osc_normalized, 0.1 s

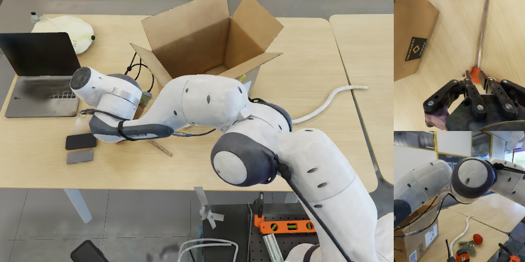R 481 572 80, 14 -22 -97, -86 46 -23, 25. Camera -5 343 972, 46 0 -89, 1 -100 1

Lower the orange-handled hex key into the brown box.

[0.001, -0.004, 0.002, -0.009, 0.003, 0.001, 0.43]
